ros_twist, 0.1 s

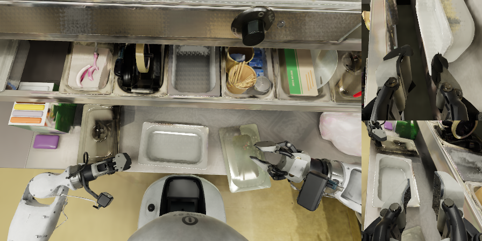R 282 -162 310, 30 95 -10, 88 -24 40, 28. L 255 214 111, 33 -92 -20, -10 18 -98, 22. Camera 239 24 762, 26 1 -97, 3 -100 0

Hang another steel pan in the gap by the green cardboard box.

right_twist: {linear: {x: 0.000, y: 0.000, z: 0.000}, angular: {x: 0.00, y: 0.00, z: 0.00}}
right_gripper: {position: 0.027}
left_twist: {linear: {x: -0.017, y: 0.011, z: -0.027}, angular: {x: 0.07, y: -0.10, z: -0.04}}
left_gripper: {position: 0.021}
